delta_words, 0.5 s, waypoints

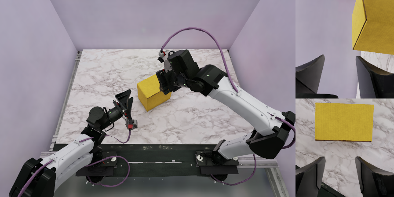R 87 575 387, -39 71 58, 83 0 56, 59. L -78 642 364, 79 -1 61, 10 99 -11, 59. Camera 848, 0 88 48, 100 0 0

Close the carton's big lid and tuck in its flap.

R down 3 tipaway 0 open 1 L right 0 tipaway 0 open 1
